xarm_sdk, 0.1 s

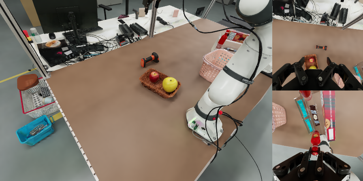R 128 -440 300, -36 -5 -93, 21 -98 -3, 27. L 594 478 480, 18 -9 -98, 7 -99 11, 88. Camera -45 1149 768, 47 -46 -75, -63 -77 7
right.set_servo_cartesian([128.4, -439.7, 300.5, -178.3, 21.1, 12.9])
right.set_gripper_position(259)
left.set_servo_cartesian([593.8, 478.4, 480.2, 173.8, -9.8, 5.1])
left.set_gripper_position(844)

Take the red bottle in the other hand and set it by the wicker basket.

right.set_servo_cartesian([137.8, -433.2, 347.0, -179.7, 21.9, 11.6])
right.set_gripper_position(4)
left.set_servo_cartesian([570.3, 443.7, 468.0, 171.2, -14.2, -0.8])
left.set_gripper_position(850)
